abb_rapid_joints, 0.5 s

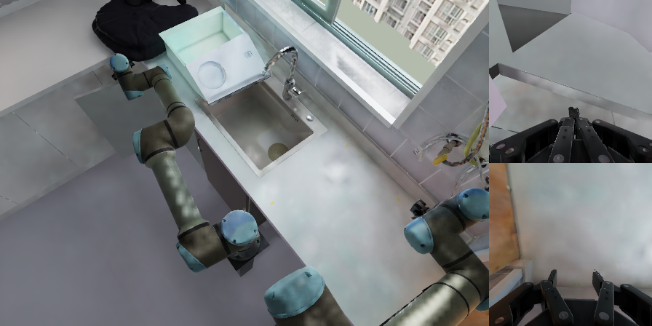R joints 82 -99 115 -116 -89 -8, 470 -141 944, 17 0 -99, 0 100 0, 60. L joints 170 -7 23 -143 -89 -17, 40 1258 674, 8 60 -80, -98 -9 -17, 1. Camera -132 8 1928, 26 34 -91, 80 -60 0
T_ROB_R: MoveAbsJ [81.6,-99.2,114.5,-115.7,-89.3,-7.8], vmax, fine, tool0;
T_ROB_R: g_MoveTo 60.5;
T_ROB_L: MoveAbsJ [170.5,-7.5,22.9,-143.3,-89.3,-16.8], vmax, fine, tool0;
T_ROB_L: g_MoveTo 0.8;

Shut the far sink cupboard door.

T_ROB_R: g_MoveTo 59.9;
T_ROB_L: MoveAbsJ [170.5,-6.3,23.0,-144.8,-89.3,-16.8], vmax, fine, tool0;
T_ROB_L: g_MoveTo 0.3;
